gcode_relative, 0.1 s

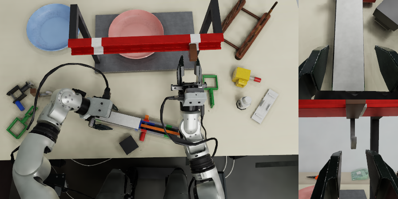R 421 -115 228, 88 6 46, 6 -100 0, 30. L 304 97 40, -16 -69 -71, -98 21 2, 58. Camera 136 -21 830, 28 1 -96, 2 -100 0

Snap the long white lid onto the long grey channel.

T1 G91 G1 X0.0 Y0.0 Z0.0 A0.0 B0.0 C0.0 S31.0
T2 G91 G1 X1.0 Y1.2 Z3.9 A0.0 B0.0 C0.0 S59.0
